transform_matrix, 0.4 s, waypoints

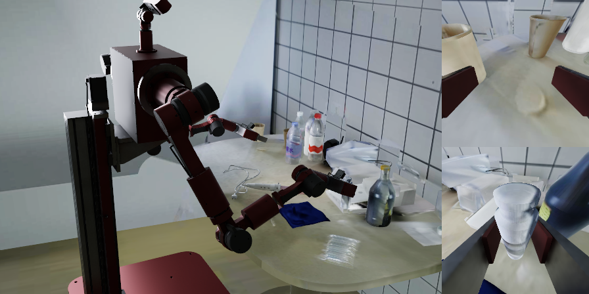R 642 -363 116, 87 22 -44, 25 -97 1, 33. L 718 422 56, 90 4 -44, 5 -100 0, 92. Base. Head 0 49. Camera -443 -1631 860, 39 85 -34, 91 -42 0
right matrix: 0.421 0.251 0.872 0.642 0.119 -0.968 0.221 -0.363 0.899 0.011 -0.437 0.116; gripper: 0.033
left matrix: 0.435 0.049 0.899 0.718 0.023 -0.999 0.043 0.422 0.900 0.002 -0.435 0.056; gripper: 0.092
base: 0.000 0.000 0.000
head: 0.000 0.848

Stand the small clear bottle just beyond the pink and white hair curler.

right matrix: 0.396 0.402 0.825 0.643 0.178 -0.916 0.361 -0.264 0.901 0.005 -0.434 0.126; gripper: 0.000
left matrix: 0.438 0.146 0.887 0.686 0.062 -0.989 0.132 0.448 0.897 -0.002 -0.442 0.056
